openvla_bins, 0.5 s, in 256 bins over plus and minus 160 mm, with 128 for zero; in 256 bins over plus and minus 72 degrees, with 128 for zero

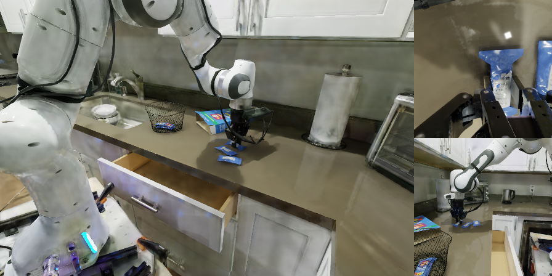R 130 26 889, -3 90 44, -77 27 -59, 27. Camera 430, 2 -90 -44

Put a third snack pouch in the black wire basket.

129 90 109 128 128 128 0
